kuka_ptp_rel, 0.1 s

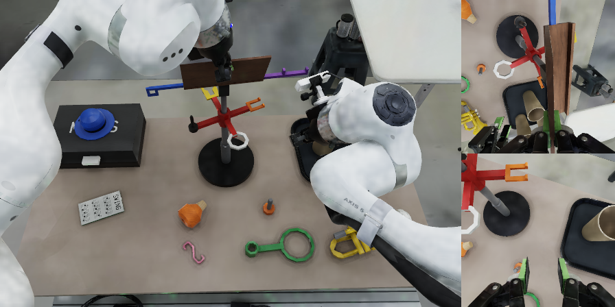R joints 14 -26 10 -136 4 141 0, 487 -189 291, 46 19 -87, 39 -92 0, 42. L joints -10 10 -33 -71 12 103 -137, 548 -4 468, 38 -19 -91, 92 13 36, 6. Camera -1 -8 982, 54 0 -84, -2 -100 -1

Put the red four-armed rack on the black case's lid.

R: GRIP(42.0)
L: PTP_REL {A1 -0.96, A2 1.30, A3 0.01, A4 3.19, A5 0.92, A6 -2.10, A7 -0.11}
L: GRIP(0.0)
